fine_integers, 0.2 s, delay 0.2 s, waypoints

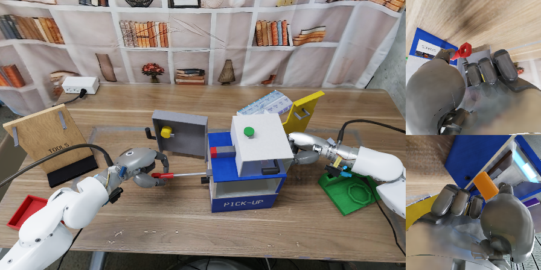R 535 -137 148, -28 82 -50, -96 -26 12, 53, tips -62 -125 239, -58 -189 240, -21 -135 138, -1 -137 134, 13 -143 127. L 493 176 113, 4 -46 -89, 100 7 0, 13, tips -59 154 214, -60 177 215, -33 154 123, -15 157 118, 1 164 112. Camera 107 65 789, 63 0 -78, 0 -100 0
53450,-13673,14817,-18105,14845,11521,5272,-6196,-12491,23936,-5841,-18875,23965,-2078,-13508,13810,-56,-13671,13355,1333,-14270,12715,49280,17617,11333,18758,20098,-4586,1282,-5929,15408,21445,-6001,17742,21511,-3275,15414,12347,-1460,15715,11759,98,16398,11247

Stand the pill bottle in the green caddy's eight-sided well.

53449,-13473,14617,-18086,15036,11566,2217,-5795,-13247,23856,-5546,-18230,23881,-2077,-13506,13812,-56,-13672,13354,1333,-14270,12715,49297,17710,11404,18768,20039,-4525,0,-5972,15340,21480,-5991,17721,21502,-3275,15414,12347,-1460,15715,11759,97,16398,11247
